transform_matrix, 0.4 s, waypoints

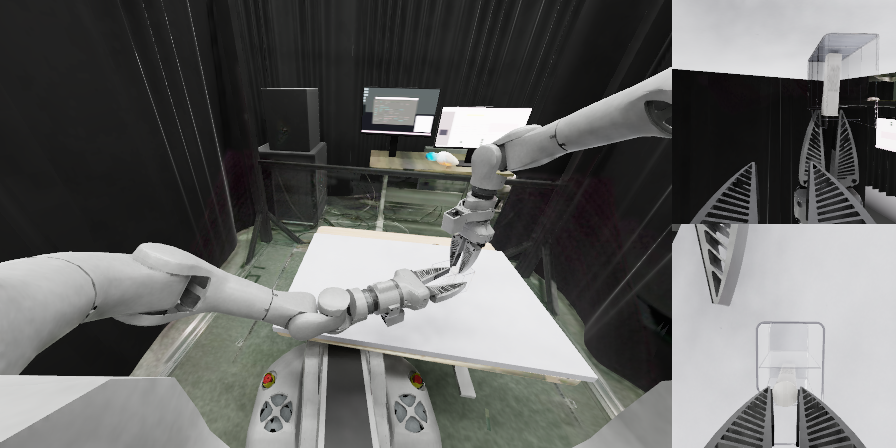R 308 -357 98, -1 0 -100, 95 33 -1, 23. L 210 -286 143, 33 -94 -2, 94 33 0, 49. Base. Camera -244 26 570, 87 0 -50, 0 -100 0
right matrix: -0.326 0.945 -0.012 0.308 0.945 0.326 -0.004 -0.357 0.000 -0.013 -1.000 0.098; gripper: 0.023
left matrix: -0.008 0.943 0.333 0.210 0.016 0.333 -0.943 -0.286 -1.000 -0.002 -0.018 0.143; gripper: 0.049
base: 0.000 0.000 0.000

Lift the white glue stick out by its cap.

right matrix: -0.334 0.943 -0.013 0.303 0.942 0.334 0.018 -0.358 0.021 -0.007 -1.000 0.203; gripper: 0.014
left matrix: -0.009 0.943 0.332 0.211 0.018 0.332 -0.943 -0.286 -1.000 -0.002 -0.020 0.143; gripper: 0.050
base: 0.000 0.000 0.001
